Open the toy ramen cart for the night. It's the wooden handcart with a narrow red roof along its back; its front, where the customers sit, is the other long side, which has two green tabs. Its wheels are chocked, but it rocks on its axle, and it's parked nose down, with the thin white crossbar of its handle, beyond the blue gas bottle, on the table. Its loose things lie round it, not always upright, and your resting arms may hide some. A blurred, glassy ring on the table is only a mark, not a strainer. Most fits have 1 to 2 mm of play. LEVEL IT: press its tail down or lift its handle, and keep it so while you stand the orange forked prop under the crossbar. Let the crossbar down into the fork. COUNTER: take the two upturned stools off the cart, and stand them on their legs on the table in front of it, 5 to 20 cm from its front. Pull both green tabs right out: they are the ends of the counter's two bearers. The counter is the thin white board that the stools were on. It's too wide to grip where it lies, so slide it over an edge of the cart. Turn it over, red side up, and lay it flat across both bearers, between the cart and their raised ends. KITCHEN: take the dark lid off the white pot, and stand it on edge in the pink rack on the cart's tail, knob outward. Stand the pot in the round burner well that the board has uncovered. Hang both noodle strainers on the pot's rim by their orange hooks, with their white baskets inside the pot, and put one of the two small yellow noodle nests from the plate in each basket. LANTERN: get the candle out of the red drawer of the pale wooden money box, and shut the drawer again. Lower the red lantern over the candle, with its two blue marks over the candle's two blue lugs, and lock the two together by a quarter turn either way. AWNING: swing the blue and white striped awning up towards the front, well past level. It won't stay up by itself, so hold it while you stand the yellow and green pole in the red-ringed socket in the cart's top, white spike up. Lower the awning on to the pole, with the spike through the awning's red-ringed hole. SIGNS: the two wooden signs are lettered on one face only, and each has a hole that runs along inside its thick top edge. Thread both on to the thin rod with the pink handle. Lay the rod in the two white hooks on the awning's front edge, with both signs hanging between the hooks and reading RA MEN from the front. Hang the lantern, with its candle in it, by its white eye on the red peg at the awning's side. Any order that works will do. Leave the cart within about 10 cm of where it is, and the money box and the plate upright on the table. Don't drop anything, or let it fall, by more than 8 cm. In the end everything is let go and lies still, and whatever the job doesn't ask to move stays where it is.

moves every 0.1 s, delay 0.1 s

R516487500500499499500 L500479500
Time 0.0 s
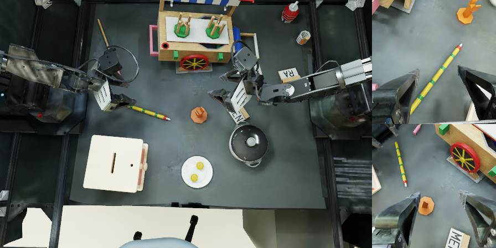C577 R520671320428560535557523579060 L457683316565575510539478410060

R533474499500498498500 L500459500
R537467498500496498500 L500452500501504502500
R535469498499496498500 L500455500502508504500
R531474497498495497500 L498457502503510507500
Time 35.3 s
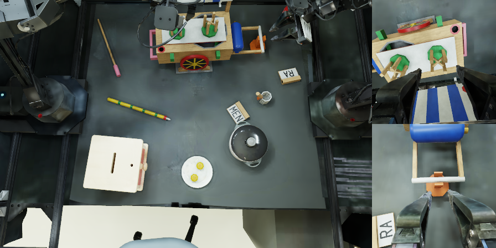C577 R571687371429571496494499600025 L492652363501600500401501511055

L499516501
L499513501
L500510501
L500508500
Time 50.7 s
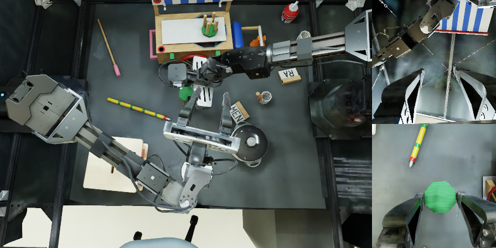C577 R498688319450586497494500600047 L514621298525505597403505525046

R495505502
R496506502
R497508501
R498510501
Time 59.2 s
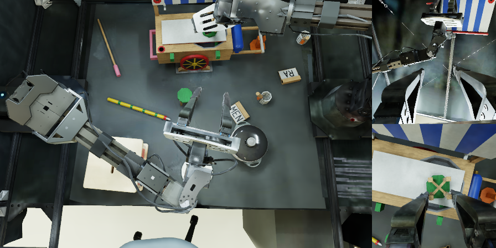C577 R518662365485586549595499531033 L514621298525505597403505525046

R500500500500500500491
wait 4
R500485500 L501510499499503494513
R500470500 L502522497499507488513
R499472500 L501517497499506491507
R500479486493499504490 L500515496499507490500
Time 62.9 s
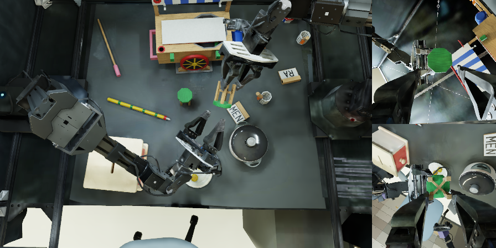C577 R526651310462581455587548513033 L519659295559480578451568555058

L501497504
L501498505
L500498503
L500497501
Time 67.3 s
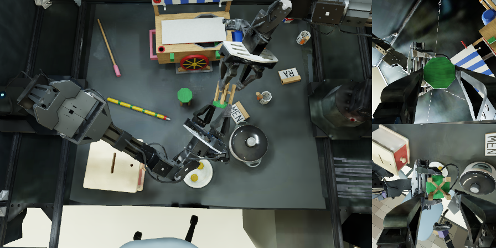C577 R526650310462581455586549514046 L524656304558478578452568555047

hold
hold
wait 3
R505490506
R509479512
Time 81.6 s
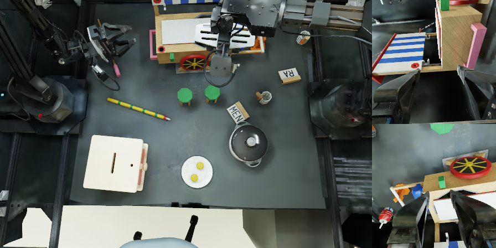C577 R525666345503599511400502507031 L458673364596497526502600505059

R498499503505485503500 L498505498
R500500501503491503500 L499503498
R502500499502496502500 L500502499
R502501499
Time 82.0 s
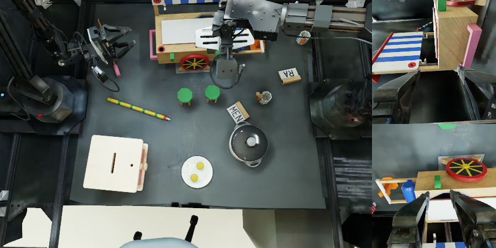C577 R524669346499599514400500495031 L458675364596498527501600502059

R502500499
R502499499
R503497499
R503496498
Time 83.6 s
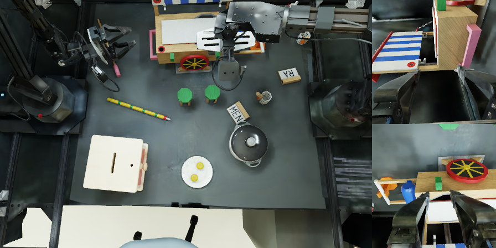C577 R524670346497599516400498493031 L457675364596499527501600502059

R500516503
R501517504
R501517505
R501517505
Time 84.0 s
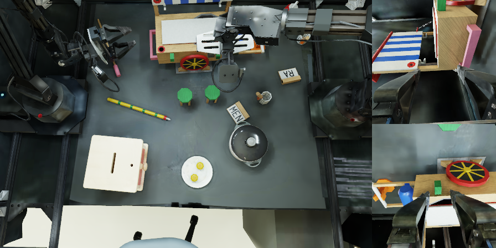C577 R524674346496599516400497492031 L458675364596499527501600502059

R501516505
R501515505
R502516505
R502514505
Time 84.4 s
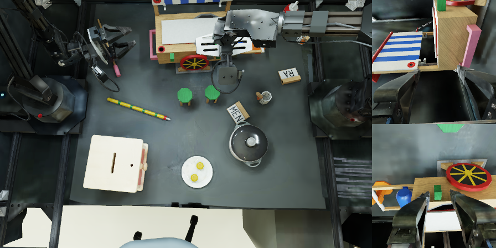C577 R524676346496599516400497492031 L458675364596499527501600502059

R502510505
R502508505
R502508505
R502507504
R502507504
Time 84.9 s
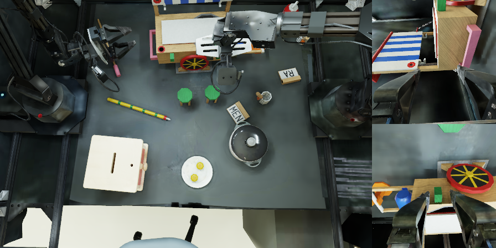C577 R524678347497599516400498492031 L458675364596499527501600502059

R502505503
R501503502
hold
hold
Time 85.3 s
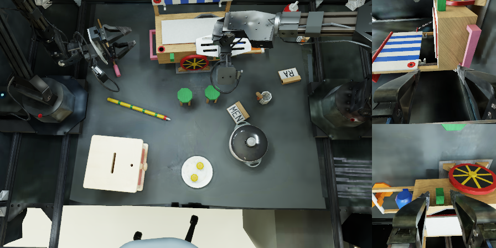C577 R524679348498599515400499493031 L458675364596499527501600502059

hold
hold
R500500500500500500475
R500500500500500500475
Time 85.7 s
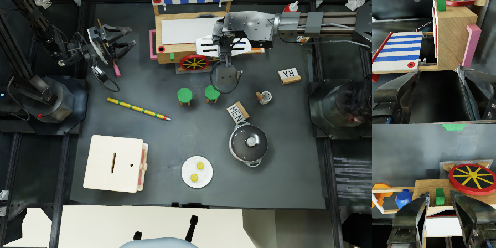C577 R524679348498599515400499493025 L458675364596499527501600502059

R500500500500500500488
R500500500500500500495
R500500500500500500495
R500500500500500500495
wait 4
R501500485
R502500470
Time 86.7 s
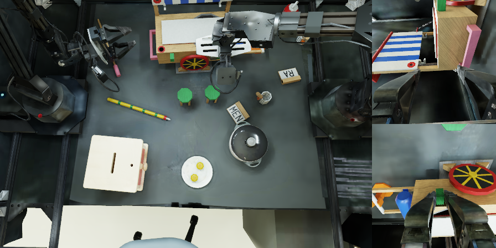C577 R524679347498599516400499493012 L458675364596499527501600502059

R503500467
R502499466
R502499469
R502500471
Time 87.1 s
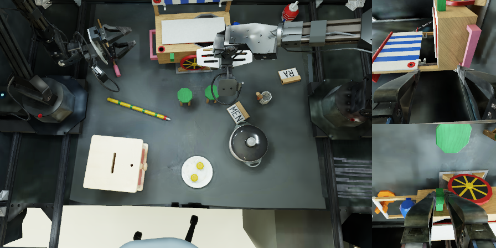C577 R525679338498599516400499494012 L458675364596499527501600502059

R502500475
R502500479
R501499481
R501499484
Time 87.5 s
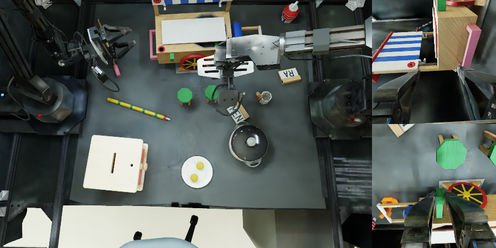C577 R525679332498599516400499494012 L458675364596499527501600502059

R501500485
R501499485
R501499485
R501500486
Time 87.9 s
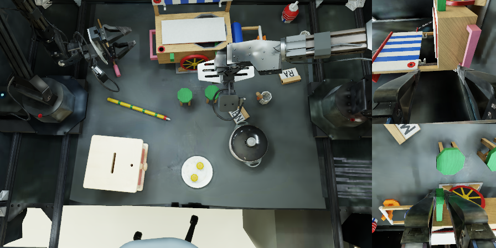C577 R526679328498599516400499494012 L458675364596499527501600502059

R501499489
R501500491
R501500493
R501500494
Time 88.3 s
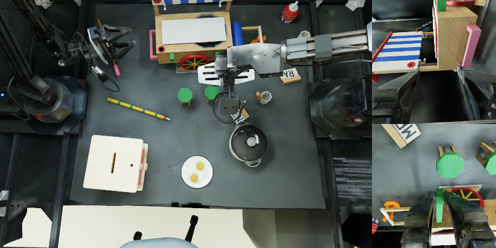C577 R526679327498599516400499494012 L458675364596499527501600502059

R501500494
R501500494
R500499495
R500499496
R500499498
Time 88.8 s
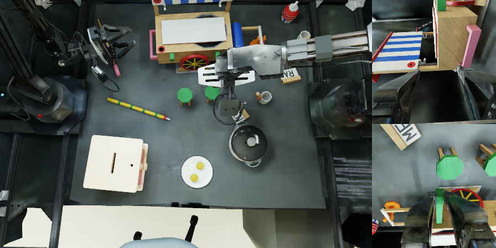C577 R526679326498599516400499494012 L458675364596499527501600502059

hold
hold
R500500499500500500514
R500500499500500500514
R500500499500500500510
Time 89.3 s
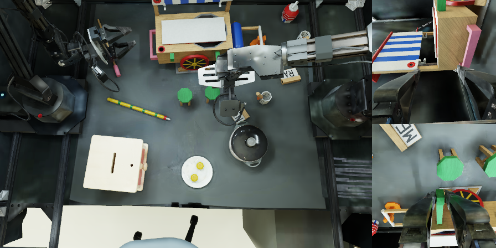C577 R526680325498599515400499494023 L458675364596499527501600502059

R499499502
R499499504
R499499503
R499499503
R499499503
R500499502
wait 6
R499489498501499500506
R500479497501500500506
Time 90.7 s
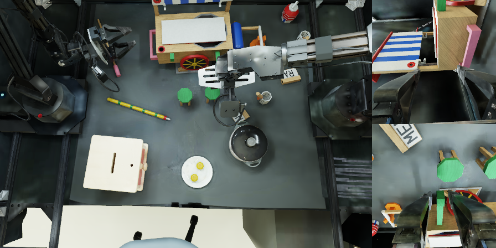C577 R526679325499599516400500494027 L458675364596499527501600502059

R499472495
R498471493
R484479500501499501500
R470487507503498501500
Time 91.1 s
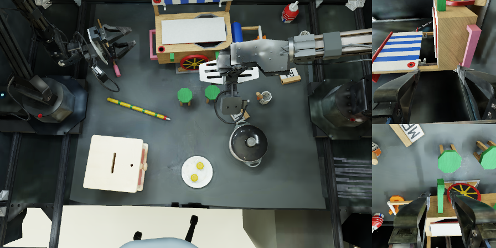C577 R526671325499599517400500495029 L458675364596499527501600502059

R465496511504499500500
R464500515505499499500
R462500517505499500500
R464500518505500500500
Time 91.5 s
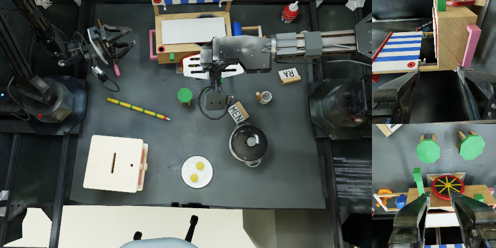C577 R514668329497598521400499494029 L458675364596499527501600502059

R463500517505500500500
R462499518505500500500
R464500517505499500500
R469499515504500500500
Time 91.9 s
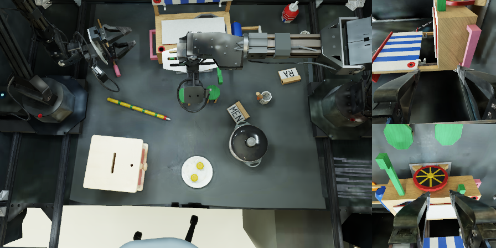C577 R500667336497596528400499494029 L458675364596499527501600502059

R474499513504500500500
R478499510
R482498508
R486499507502499500500
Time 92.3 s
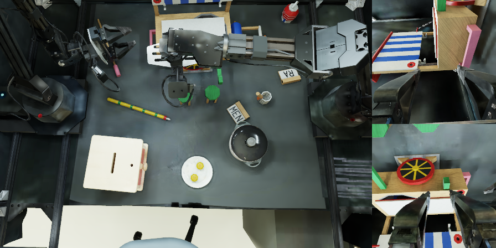C577 R492667340497595531400499494029 L458675364596499527501600502059

R488500506
R491499504
R495503504
R498505503
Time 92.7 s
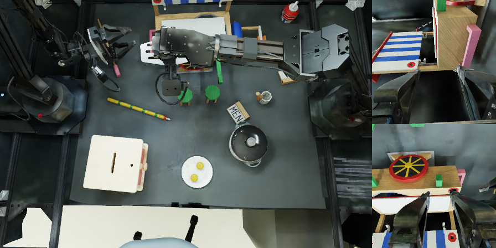C577 R489667341497595532400499494029 L458675364596499527501600502059

R498507504
R499509504
R500508502
R500506501
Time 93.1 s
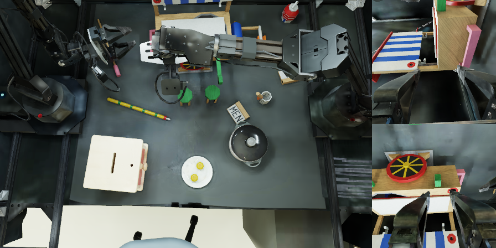C577 R489668342496595532400498494029 L458675364596499527501600502059

R500505501
R500504501
R500504501
R500504501
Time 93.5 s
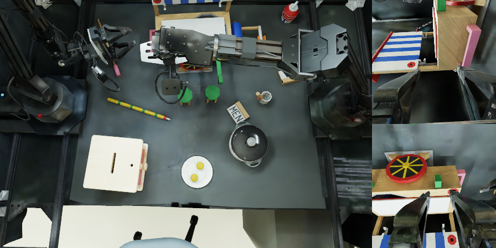C577 R489669342497595532400499494029 L458675364596499527501600502059

R501502501
hold
hold
hold
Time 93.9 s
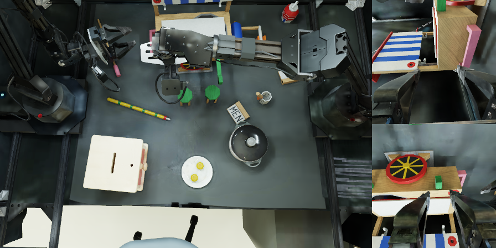C577 R489670342497595532400499494029 L458675364596499527501600502059

hold
R499508502
R499515504
R499514505
R499513506
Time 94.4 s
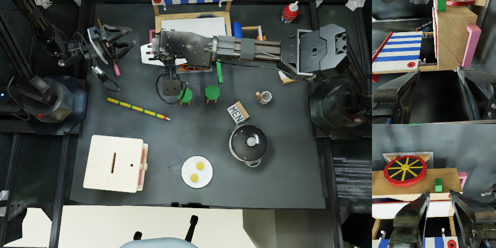C577 R488673343497595532400499493029 L458675364596499527501600502059

R500512504
R500512504
R500510503
R500510503
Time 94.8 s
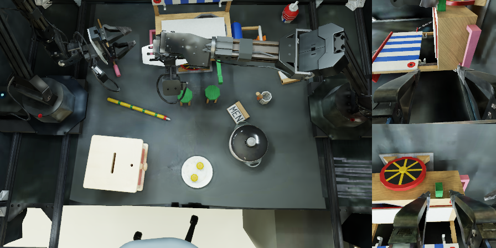C577 R488676345497595532400499493029 L458675364596499527501600502059

R500510504
R500509504
R501508503
R500504501
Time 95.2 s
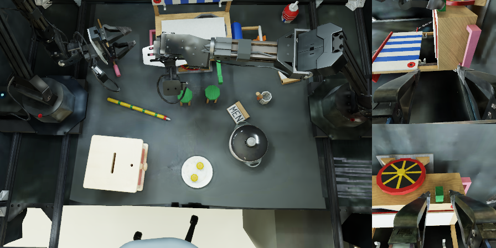C577 R488679346497595532400499493029 L458675364596499527501600502059

R500502501
hold
hold
hold
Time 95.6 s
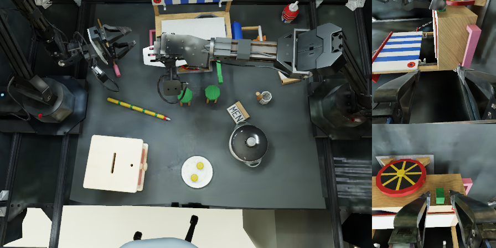C577 R488680346497595532400500493029 L458675364596499527501600502059

hold
R500500500501500501476
R500500500501500501476
R500499500500500500488
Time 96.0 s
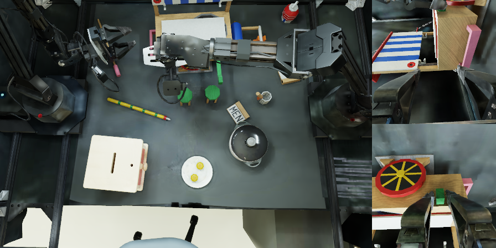C577 R488680346497595532400499493015 L458675364596499527501600502059

R500499499500500500495
R500498499500500500495
R500498500500500500495
R500498499
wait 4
R501499485
R502499470
R502499467
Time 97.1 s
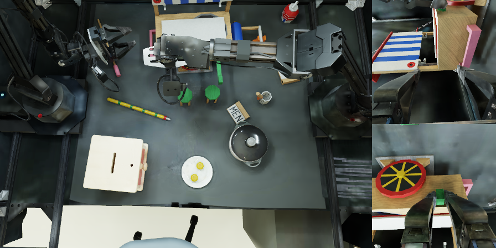C577 R489680343498595533400500494012 L458675364596499527501600502059

R503498466
R503499470
R502498473
R502498477
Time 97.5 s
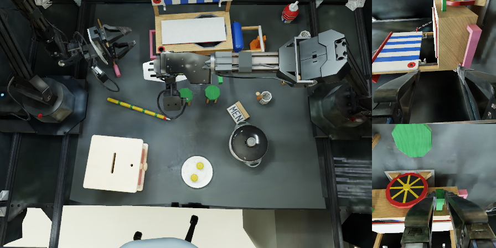C577 R489680333498595533400500494012 L458675364596499527501600502059

R502498480
R502498483
R501498485
R501498487
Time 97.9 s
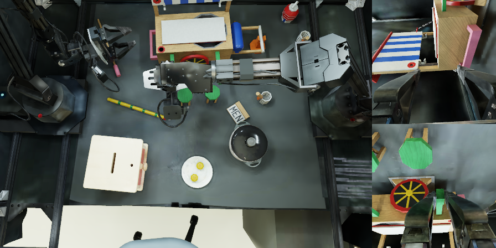C577 R490680328498595533400500494012 L458675364596499527501600502059

R501498488
R501498488
R501498488
R501498490
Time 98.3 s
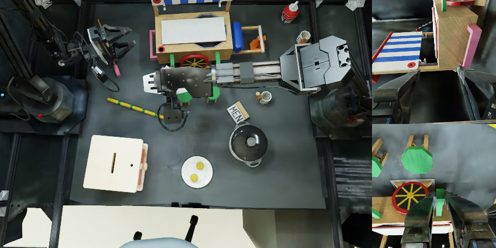C577 R490680326498595533400500494012 L458675364596499527501600502059

R501499493
R501498495
R501498496
R501499497
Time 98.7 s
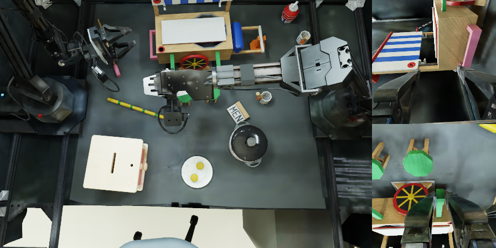C577 R490680325498594533400500494012 L458675364596499527501600502059

R501499498
R500499498
R500499498
R500499497
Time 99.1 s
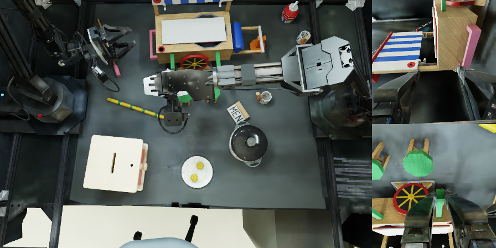C577 R490680325497594533400500494012 L458675364596499527501600502059

R500499498
R500499498
hold
R500499497
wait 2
R500499498500500501514
R500499498500500501514
R500500500500499500510
R499503506
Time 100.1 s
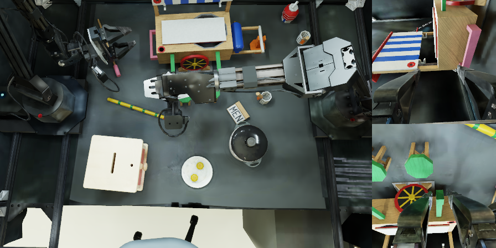C577 R490679322497594533400499494024 L458675364596499527501600502059

R499503509
R499503508
R499503506
R499503504
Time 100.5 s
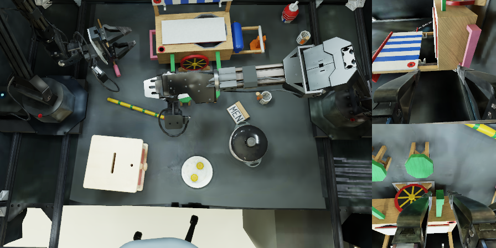C577 R490679323497594533400499494024 L458675364596499527501600502059

R499502501
hold
R500502500
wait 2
R500502500
hold
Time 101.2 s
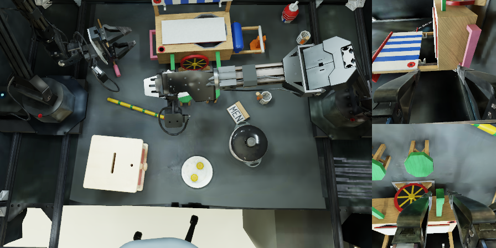C577 R490679323497594533400499494024 L458675364596499527501600502059

hold
hold
hold
R500490496500500500536 L499500500500500500469
R500481493500500500535 L499500500501500500469
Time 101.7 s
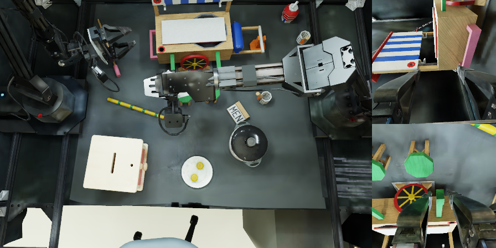C577 R490679323497594533400499494031 L458675364596499527501600502053

R501476490500500500521 L499500500501500500481
R502473488
R510478501497498502500
R518483516495498504500
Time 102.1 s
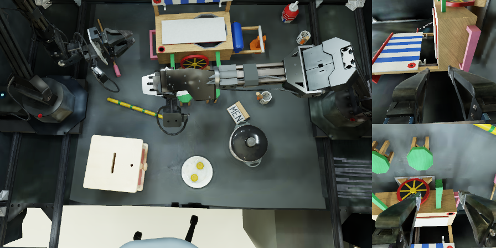C577 R490673322498595533400500494058 L458675363596498526501600502028

R521487525494499505500
R523489534494501505500
R525491534493501505500
R524491529493500505500
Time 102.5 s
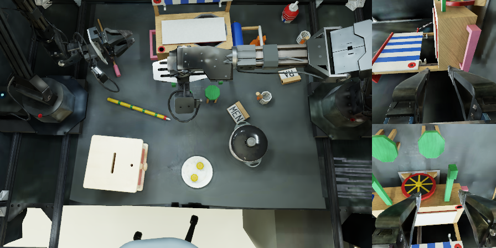C577 R498670332492597525401494492058 L457675363596498527501600503028

R525492529493500505500
R525493530493500505500
R524494528493500505500
R525494529493500505500
